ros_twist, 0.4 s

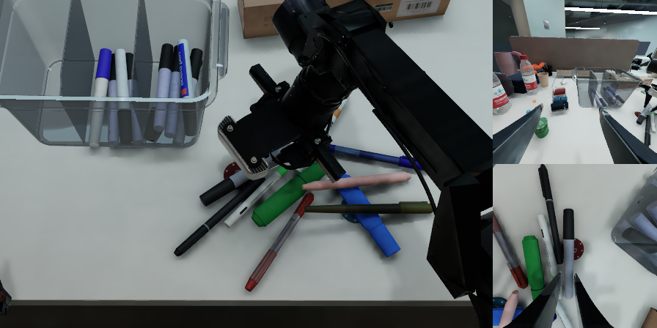R 414 -35 31, -12 35 -93, 80 59 12, 23. L 250 300 178, 100 -1 -1, -1 -100 0, 88. Camera 0 1 847, 44 -1 -90, 2 -100 2

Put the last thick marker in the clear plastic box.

right_twist: {linear: {x: -0.002, y: 0.004, z: -0.012}, angular: {x: 0.00, y: 0.00, z: 0.00}}
right_gripper: {position: 0.020}
left_twist: {linear: {x: 0.000, y: 0.000, z: 0.000}, angular: {x: 0.00, y: 0.00, z: 0.00}}
left_gripper: {position: 0.088}
